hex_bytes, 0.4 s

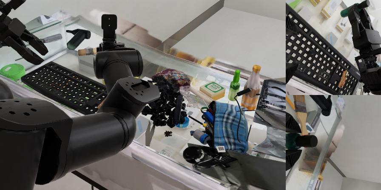R -107 591 1108, -4 34 94, 100 1 3, 31. L -328 555 967, 66 75 0, 0 0 -100, 54. Camera 667, 0 59 81, 100 0 0

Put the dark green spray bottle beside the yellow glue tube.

8037FA8007F98037EF6BE8008008008008008006BE
